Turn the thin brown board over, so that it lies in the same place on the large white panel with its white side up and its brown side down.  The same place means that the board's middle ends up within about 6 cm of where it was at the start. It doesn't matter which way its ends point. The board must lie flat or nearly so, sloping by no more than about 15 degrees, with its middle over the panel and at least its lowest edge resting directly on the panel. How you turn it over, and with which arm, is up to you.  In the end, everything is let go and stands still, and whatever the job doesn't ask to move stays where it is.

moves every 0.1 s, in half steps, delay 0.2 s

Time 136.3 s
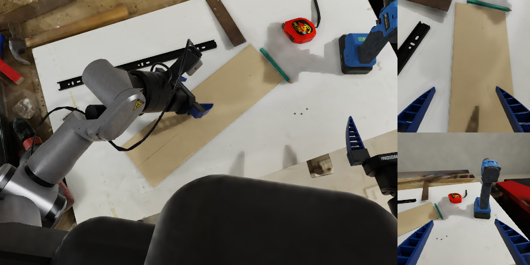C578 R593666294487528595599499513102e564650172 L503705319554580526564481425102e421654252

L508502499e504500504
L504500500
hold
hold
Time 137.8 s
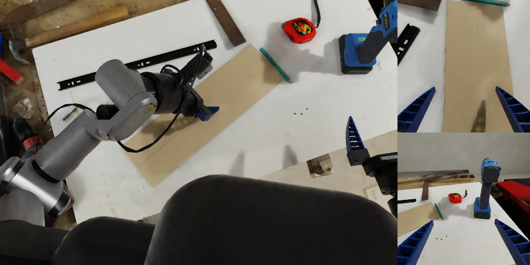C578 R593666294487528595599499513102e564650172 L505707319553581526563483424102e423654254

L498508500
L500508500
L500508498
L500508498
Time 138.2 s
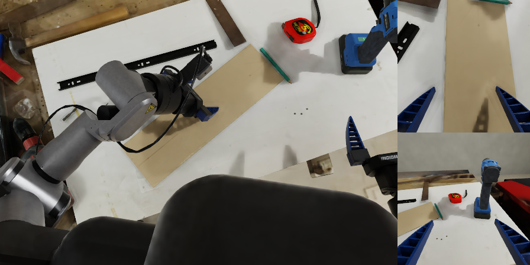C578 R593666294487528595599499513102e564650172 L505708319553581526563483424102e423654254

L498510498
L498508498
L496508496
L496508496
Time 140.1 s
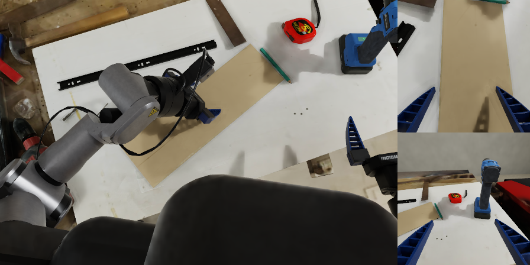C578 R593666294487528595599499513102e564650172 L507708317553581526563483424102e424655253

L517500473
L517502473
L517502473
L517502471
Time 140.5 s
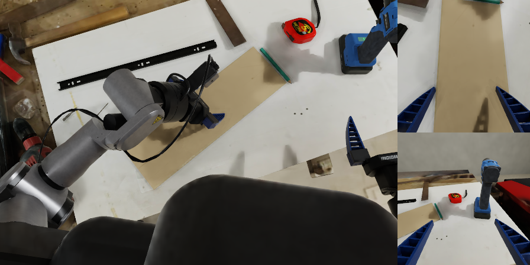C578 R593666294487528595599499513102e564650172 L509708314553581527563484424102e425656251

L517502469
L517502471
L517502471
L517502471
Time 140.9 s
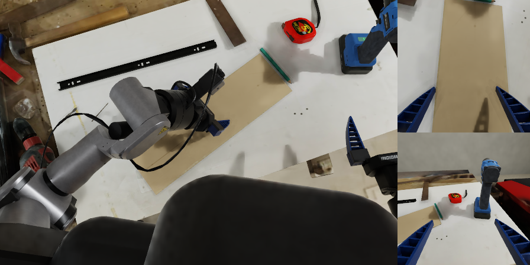C578 R593666294487528595599499513102e564650172 L512708309553581527563484424102e426657249

L517502471
L517504471
L517504471
L515504471
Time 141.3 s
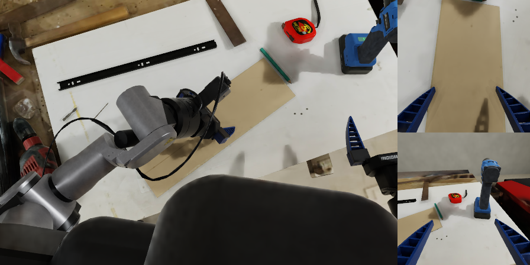C578 R593666294487528595599499513102e564650172 L515708305553580527563484424102e428658247

L515504469
L515504469
L517504469e499502494
L517504469e498500496
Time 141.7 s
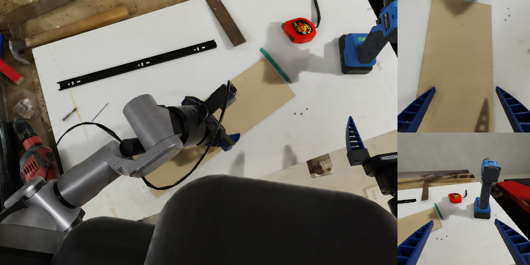C578 R593666294487528595599499513102e564650172 L518708301553580527563484424103e429660245

L515504471
L515504471
L515504469
L515504469
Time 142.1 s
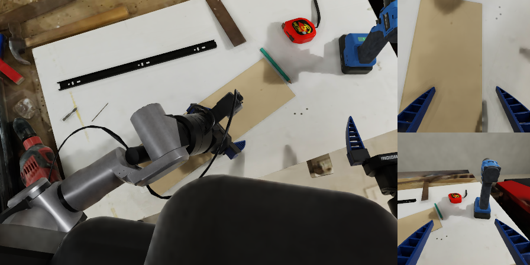C578 R593666294487528595599499513102e564650172 L522708296553580527563484424103e430660243

L515504471
L517504469
L515502469e498498502
L515502469e495498506
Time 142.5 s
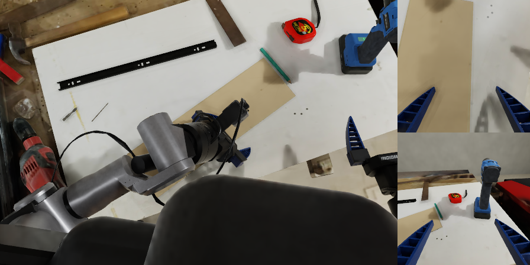C578 R593666294487528595599499513102e564650172 L525708292553580527563484424103e432661242

L513504473
L515504473
L517504469
L517502469e499498506
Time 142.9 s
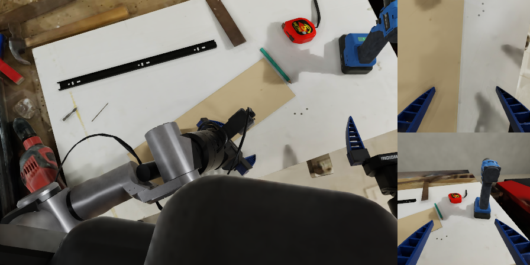C578 R593666294487528595599499513102e564650172 L528708287553580527563484424103e433661242

L515502469e497496512
L513504473
L512504475
L515502471
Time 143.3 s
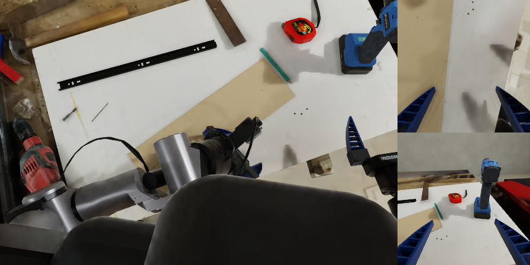C578 R593666294487528595599499513102e564650172 L531708282553580527563484424103e434662242

L515504471e503498510
L517502471e500496516
L505492486500504500500
L498480500498504498500
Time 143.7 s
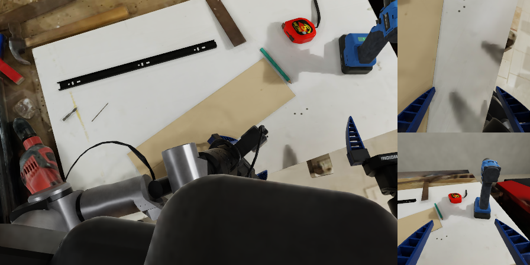C578 R593666294487528595599499513102e564650172 L534708277553581526563483424103e435662243

L493474507496502496500
L491474511496502498500e480484540
L485476511494502497500e474480544
L481476512496504498500
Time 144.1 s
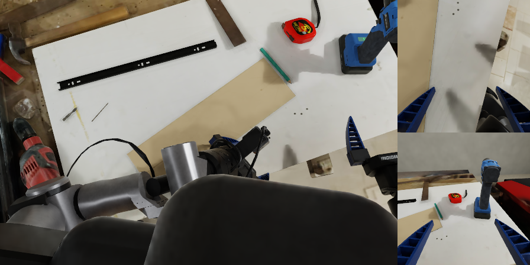C578 R593666294487528595599499513102e564650172 L534704277555580522561479424103e433660246

L479480512496504498500
L479484512496504496500
L477486512494502495500
L473488510494502497500e464476523
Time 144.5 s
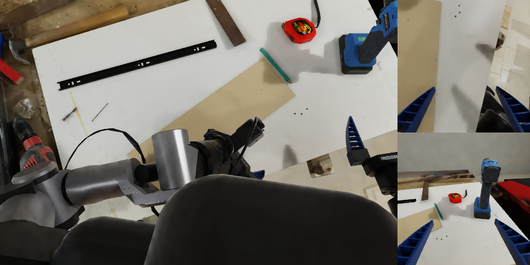C578 R593666294487528595599499513102e564650172 L530700278558580518558476422103e428656252

L473488510496504498500e464474525
L473488511496504498500
L473488510496502498500
L475488512496502498500
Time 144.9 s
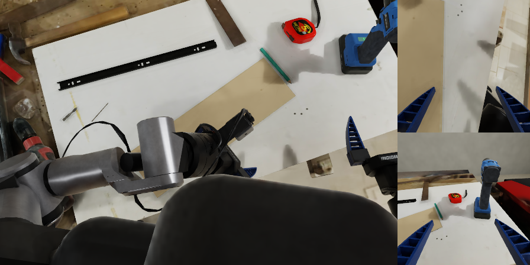C578 R593666294487528595599499513102e564650172 L526698279559579513555472422103e422653255

L475490510494504495500
L473490511494502495500
L471492511496502498500
L473492508496502498500
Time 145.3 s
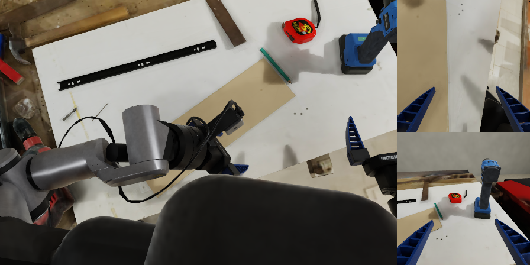C578 R593666294487528595599499513102e564650172 L520696281562578508552467421103e416649257

L473490510494502497500
L473490510494502497500
L473490511496502500500
L473488510494502497500
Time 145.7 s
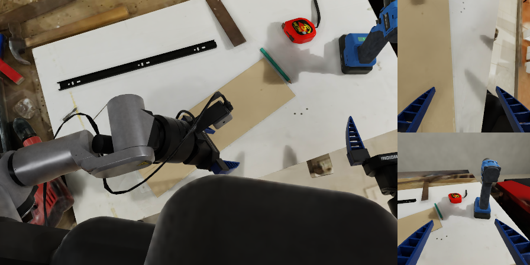C578 R593666294487528595599499513102e564650172 L515694282563577504549463421103e410645257

L475484512494504497500
L475484512494504497500
L481480510494502497500
L483478510494502497500
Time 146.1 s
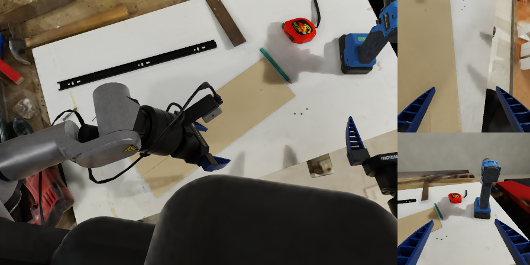C578 R593666294487528595599499513102e564650172 L511691283565576498546459421103e406640258

L487474509494504497500
L489472507494504497500
L495472506
L497472506496502500500
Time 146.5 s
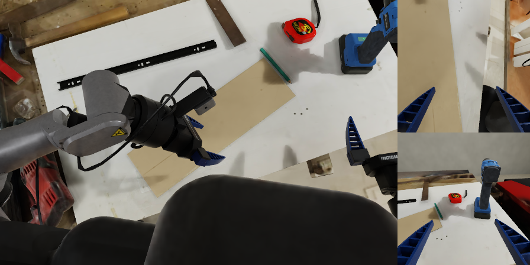C578 R593666294487528595599499513102e564650172 L508687284566575492543454422103e404637260

L498470502494504497500
L497470506494504497500
L498484504
L499494506
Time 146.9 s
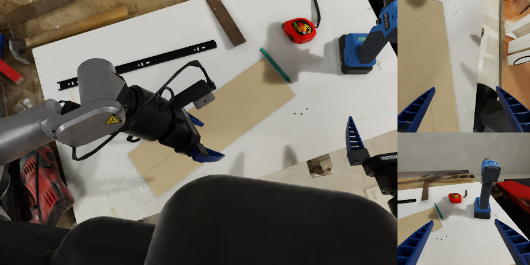C578 R593666294487528595599499513102e564650172 L508681284567573487540450423103e404635262

hold
hold
hold
hold
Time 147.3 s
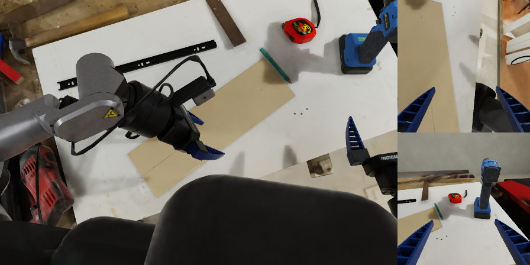C578 R593666294487528595599499513102e564650172 L508680284567573487540450423103e404634263

L499506510504498500500
L500512518508496503500
L502516520508496503500
L506516517506496503500
L506516519506496503500
L506514519506496503500
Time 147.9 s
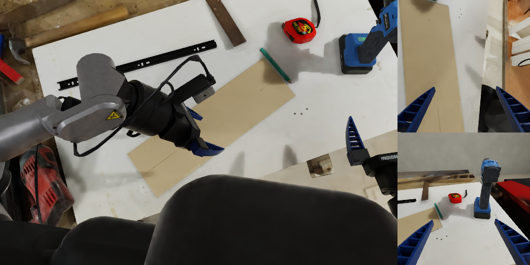C578 R593666294487528595599499513102e564650172 L508683288566575492543455422103e405635263

L506514521508496503500
L506516519508496501500
L506516519506496501500
L504518516506496503500
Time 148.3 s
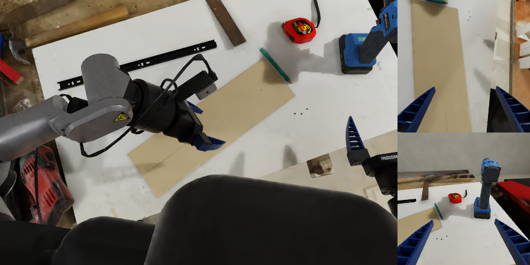C578 R593666294487528595599499513102e564650172 L509686293564577499546461420103e407636264

L506516517506496503500
L506514519506498503500
L506516521508498503500
L506516519508496503500
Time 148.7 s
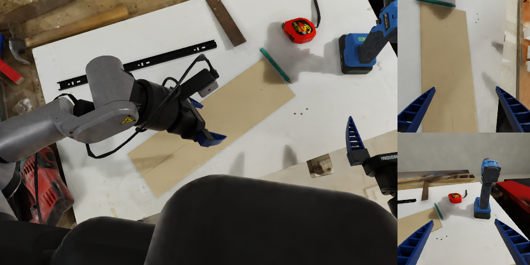C578 R593666294487528595599499513102e564650172 L509690297562578504549465420103e408638264

L506516517506496503500
L506516517506496503500
L506516519506496503500
L506518517506498503500
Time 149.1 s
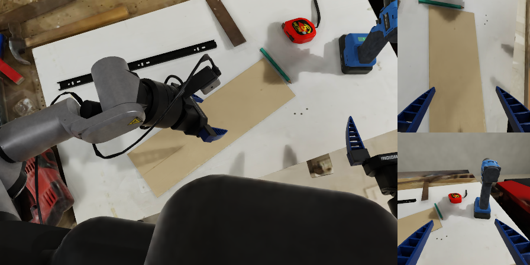C578 R593666294487528595599499513102e564650172 L510693302560579510552471420103e410639265

L506518517506498503500
L507518515506498501500
L505510509
L504512504502498502500
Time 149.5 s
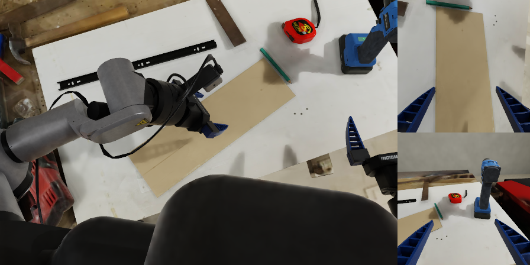C578 R593666294487528595599499513102e564650172 L511696306558580515554476419103e412641265

L503516506504498502500
L503516506
L503514506502498500500
L504514504
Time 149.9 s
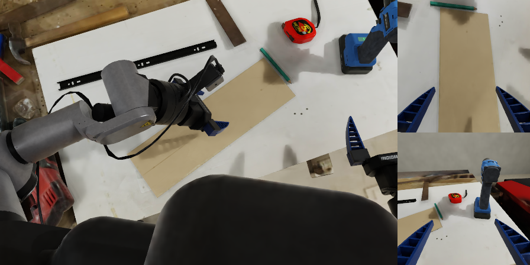C578 R593666294487528595599499513102e564650172 L511699308557580518555478420103e414642265

L504514502502498500500
L502512502
L504512500
L502512502502500500500
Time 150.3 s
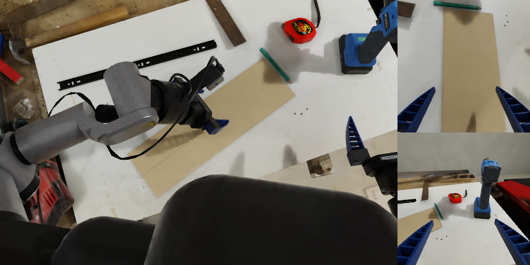C578 R593666294487528595599499513102e564650172 L511701309556580520556480420103e414643264

L502510500
L504508500
L504508500
L504508500500500502500
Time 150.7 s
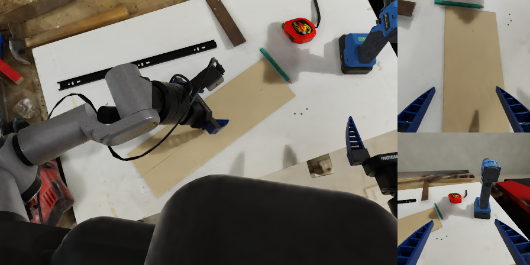C578 R593666294487528595599499513102e564650172 L511703310556580521557481420103e415643264

L504506500
L504504500
L502506500502498500500
L504506500
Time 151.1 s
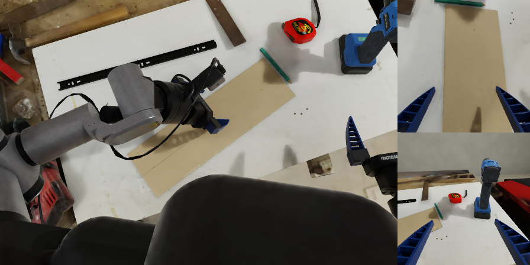C578 R593666294487528595599499513102e564650172 L511704310555581521557482420103e416644264

L504508498
L502508500
L502508500
L504508498502500500500
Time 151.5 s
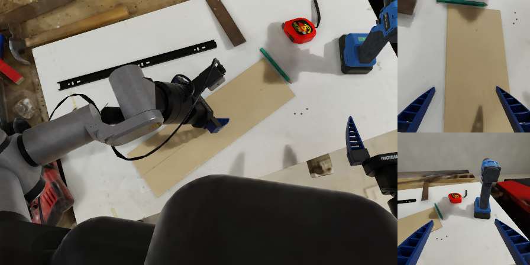C578 R593666294487528595599499513102e564650172 L511705311555581522558483420103e416644264

L504506498
L504504496
L502502496
L502502496
